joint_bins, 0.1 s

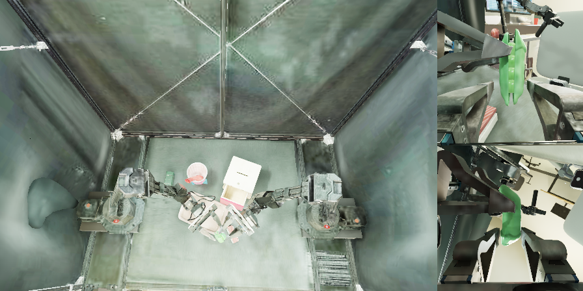R joints -8 17 42 -56 -70 1, -109 -14 171, -69 72 -2, -65 -63 -41, 29. L joints 10 26 39 58 -77 -20, -101 8 133, -71 -71 -1, -71 71 0, 43. Camera -221 -1 1237, 44 1 -90, 3 -100 0

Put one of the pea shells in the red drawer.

128 128 128 128 128 128 62 129 128 129 129 127 129 215
